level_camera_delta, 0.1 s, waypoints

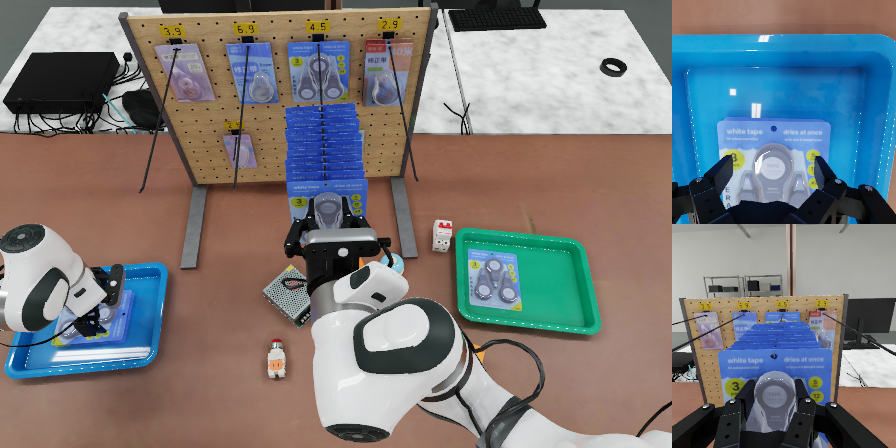R -12 568 406, -6 17 98, 100 0 6, 47. L -544 972 383, -4 100 -1, 9 0 -100, 88. Camera 1010, 0 84 55, 100 0 0

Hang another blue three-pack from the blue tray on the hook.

R497500503500500501460 L500501500500500500501
